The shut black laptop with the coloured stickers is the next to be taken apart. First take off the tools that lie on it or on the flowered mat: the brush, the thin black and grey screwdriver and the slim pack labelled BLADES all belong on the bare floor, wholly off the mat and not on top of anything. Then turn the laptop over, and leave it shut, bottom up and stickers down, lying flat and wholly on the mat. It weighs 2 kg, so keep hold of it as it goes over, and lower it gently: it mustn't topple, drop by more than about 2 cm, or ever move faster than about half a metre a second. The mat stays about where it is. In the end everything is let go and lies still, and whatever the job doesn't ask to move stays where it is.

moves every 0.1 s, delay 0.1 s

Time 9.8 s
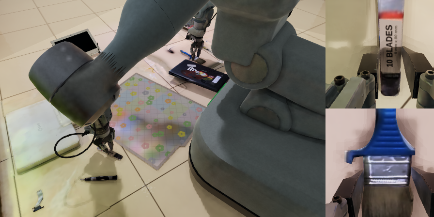C547 R550691543500600500569501572050e599543518 L440691368501600500548499588022e465552308

R501502499 L497499499
hold
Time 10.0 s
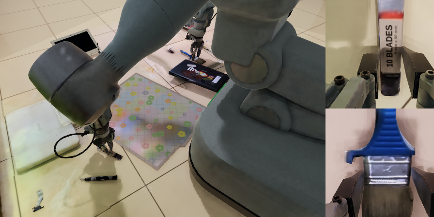C547 R550691543500600500569501572050e599543518 L440691368501600500548500588022e465552308

hold
hold
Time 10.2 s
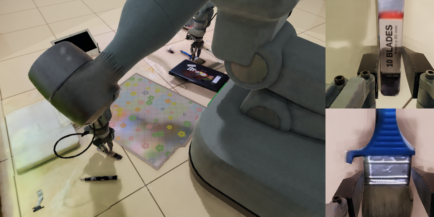C547 R550691543500600500569501572050e599543518 L440691368501600500548500588022e465552308

R501501499501500499520 L499499500500500501519
R501501499501500499520 L500500500500500500519
